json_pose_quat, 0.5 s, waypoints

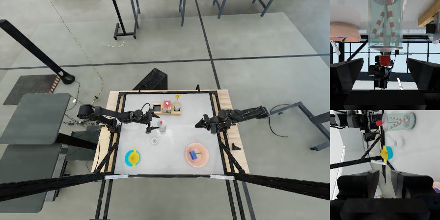R -47 -202 220, -19 92 -33, -2 -34 -94, 19. L 5 74 153, -3 -91 -41, 100 -3 -1, 79. Camera -295 0 1026, 42 2 -91, 0 -100 -3
{"right": {"position": [-0.047, -0.202, 0.220], "rotation": [0.573, -0.814, -0.047, 0.086], "gripper": 0.019}, "left": {"position": [0.005, 0.074, 0.153], "rotation": [0.374, 0.602, 0.586, -0.393], "gripper": 0.079}}

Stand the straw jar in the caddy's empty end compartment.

{"right": {"rotation": [0.575, -0.812, -0.050, 0.081], "gripper": 0.020}, "left": {"position": [0.006, 0.101, 0.123], "rotation": [0.343, 0.621, 0.601, -0.368], "gripper": 0.080}}
